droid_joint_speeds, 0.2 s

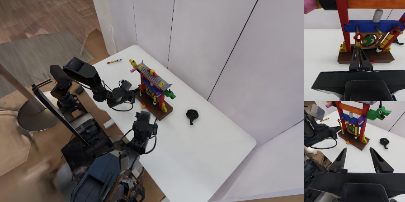R joints 23 78 -12 -43 14 -5, 260 -177 213, 73 56 -39, 61 -80 -1, 69. L joints -56 129 -42 -65 54 -19, 359 42 134, 97 0 -26, 0 -100 1, 8. Camera 30 -471 900, 37 43 -82, 76 -65 0

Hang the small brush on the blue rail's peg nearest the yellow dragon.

[0.00, 0.00, 0.00, 0.00, 0.00, 0.00, 0.28, 0.08, -0.01, -0.08, 0.10, -0.11, 0.06, 1.00]
